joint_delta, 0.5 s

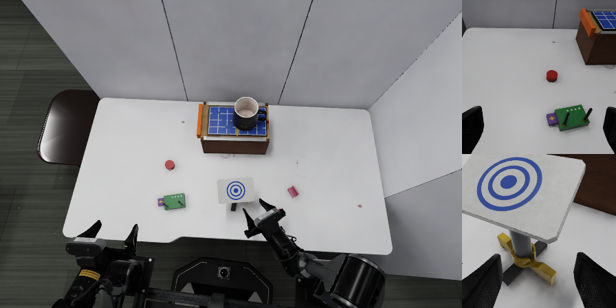R joints 62 95 -9 28 -55 -3, 222 -82 113, 74 52 -42, 56 -83 -5, 58. L joints -3 0 -27 0 60 -3, 113 298 259, 87 -4 -49, -2 -100 5, 100. Camera 52 -18 996, 37 3 -93, 7 -100 0

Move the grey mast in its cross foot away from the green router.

R479667427423415524488
